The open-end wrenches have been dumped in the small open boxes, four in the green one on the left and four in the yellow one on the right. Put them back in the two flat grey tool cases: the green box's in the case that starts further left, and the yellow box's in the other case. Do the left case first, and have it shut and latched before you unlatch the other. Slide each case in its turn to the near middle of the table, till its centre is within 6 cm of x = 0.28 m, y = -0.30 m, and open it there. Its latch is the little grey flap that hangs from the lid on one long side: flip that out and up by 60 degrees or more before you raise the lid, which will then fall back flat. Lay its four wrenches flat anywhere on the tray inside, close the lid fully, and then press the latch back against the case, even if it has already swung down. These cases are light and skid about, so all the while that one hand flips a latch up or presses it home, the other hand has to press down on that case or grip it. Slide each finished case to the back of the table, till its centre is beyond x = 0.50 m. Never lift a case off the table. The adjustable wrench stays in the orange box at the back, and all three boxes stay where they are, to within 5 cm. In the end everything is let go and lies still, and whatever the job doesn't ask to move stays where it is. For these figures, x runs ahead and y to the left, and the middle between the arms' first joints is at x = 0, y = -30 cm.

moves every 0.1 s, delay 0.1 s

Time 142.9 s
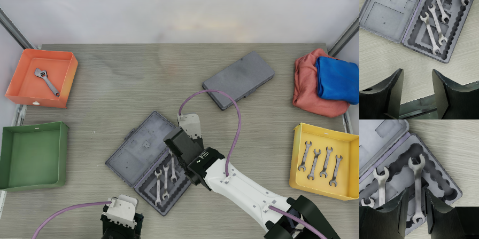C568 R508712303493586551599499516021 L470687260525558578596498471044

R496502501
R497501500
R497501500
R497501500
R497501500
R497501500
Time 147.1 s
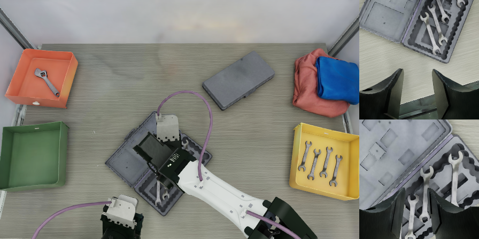C568 R491707301494585553600502508032 L470687260525558578596498471044

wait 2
R501499501
R503500502500501500500
R508503504499502499500
R512505507499503498500
R514508507498503498500
R515511508498503497500
R514515506497503497500
R511518504497502496500
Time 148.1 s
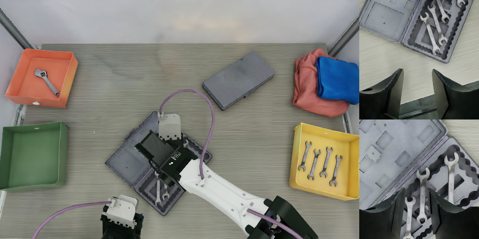C568 R493707303495585553600502506032 L470687260525558578596498471044

R508520501497501496500
R507521500497501496500
R506517501497501497500
R506514501498501497500
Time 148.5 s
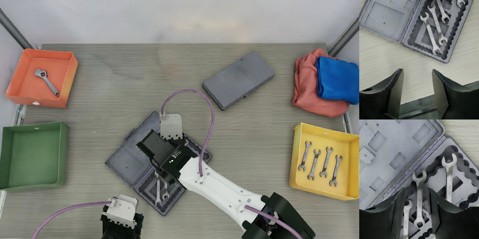C568 R494710303497586551600500506032 L470687260525558578596498471044

R505511501
R505510502
R505509502
R505509501
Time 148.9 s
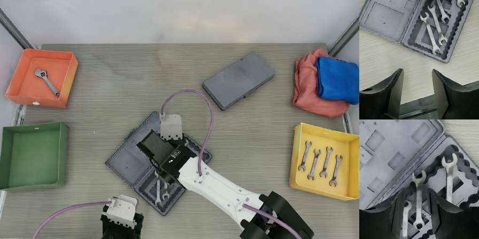C568 R494711303498586551600499506032 L470687260525558578596498471044

R505508502
R504505502
R503502502
R502502501
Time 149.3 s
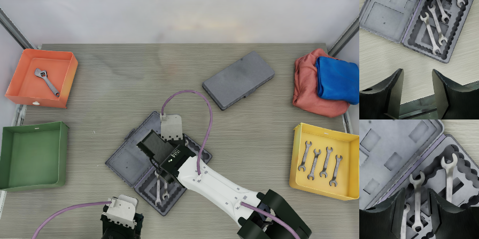C568 R495713303499586550600498505032 L470687260525558578596498471044

R501502500
hold
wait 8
R500501499499500500475
R500501499499500500475
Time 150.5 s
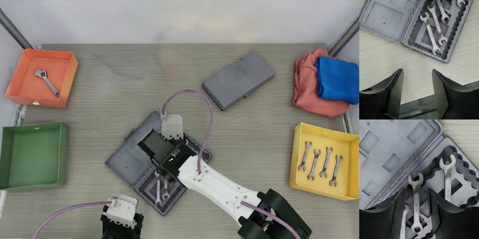C568 R495713303500586551600498505025 L470687260525558578596498471044

R500502499499499500483
R499501498499499501486
R499501498499499501486
R499501498499499501486
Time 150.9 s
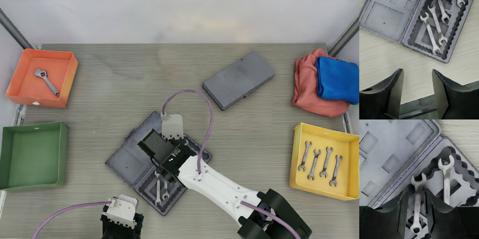C568 R496713303500586551600497505022 L470687260525558578596498471044

R500500498
R500498498
R503497496
R506496493
R508497491
R510498489498500500490
R510500489498500498490
R511501489497500497490
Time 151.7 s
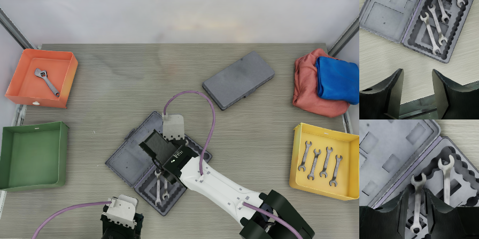C568 R496713303498586552600499505022 L470687260525558578596498471044

R511501489497499497490
R511501489497499497490
R511501489497499497490
R511501489497500497490
R511501489496500497490
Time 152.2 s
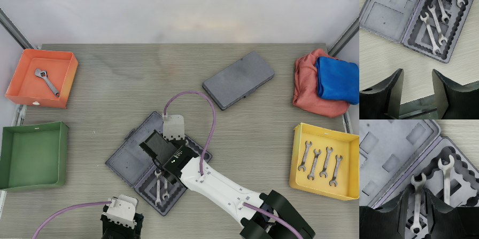C568 R496713303498585552600500505022 L470687260525558578596498471044

R510501490496500497490
R509501491497500497490
R508501492497500497490
R508501493497500497490
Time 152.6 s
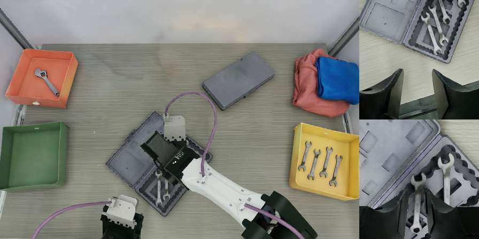C568 R497713302498586551600500505022 L470687260525558578596498471044

R505501496498500497490
R502500499
hold
hold
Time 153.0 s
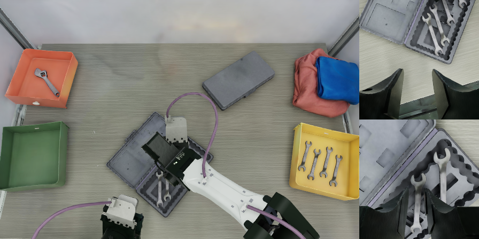C568 R498713300500587549600498505022 L470687260525558578596498471044

R499500502
R499500502
R499500502
R499500502
R499500502
R498500502
R498500502
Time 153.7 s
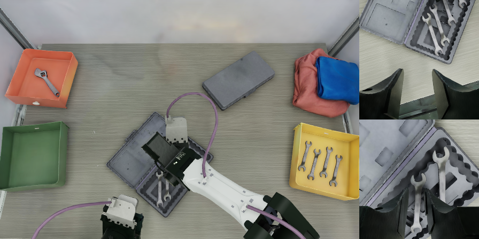C568 R499713300500587549600497505022 L470687260525558578596498471044

R497500503
R497500503501500501514
R497500503501500501510
R497500503501500501508
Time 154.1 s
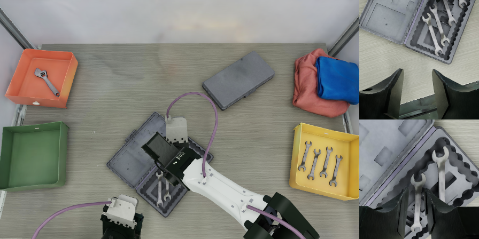C568 R500712300502588548600495504032 L470687260525558578596498471044

R494501502
R494501502
R494501502
R494495502502499503500
R495490502503499504500
R494477502505498506500
R493465503507497508500
R478457509509487510500
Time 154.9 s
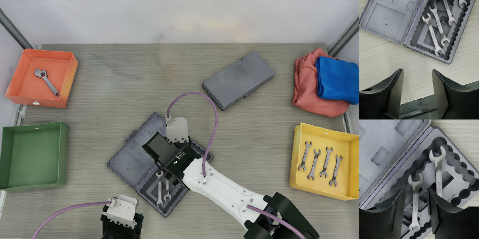C568 R500712300502588548600495505031 L470687260525558578596498471044

R463448517511478511500
R443449527513468512507
R429452535514461513507
R421462538514458512516
